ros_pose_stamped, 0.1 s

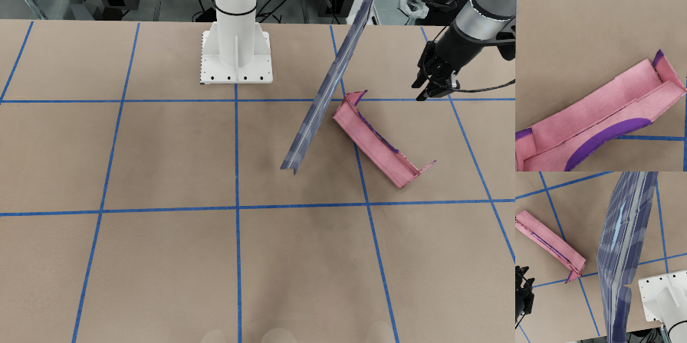R 502 175 662, -42 12 -90, -27 -96 -1, 11. L 417 437 298, 0 0 -100, 100 -1 0, 37. Camera 851 -5 809, -41 7 -91, 5 100 5
right_pose: {position: {x: 0.5024, y: 0.1746, z: 0.6617}, orientation: {x: -0.966, y: 0.133, z: 0.221, w: 0.033}}
right_gripper: {position: 0.0114}
left_pose: {position: {x: 0.4171, y: 0.4374, z: 0.2975}, orientation: {x: -0.712, y: -0.703, z: 0.001, w: 0.001}}
left_gripper: {position: 0.0365}

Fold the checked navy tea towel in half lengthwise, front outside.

right_pose: {position: {x: 0.4947, y: 0.1428, z: 0.6347}, orientation: {x: -0.965, y: 0.135, z: 0.222, w: 0.032}}
right_gripper: {position: 0.0000}
left_pose: {position: {x: 0.4171, y: 0.4374, z: 0.2974}, orientation: {x: -0.712, y: -0.702, z: 0.001, w: 0.001}}
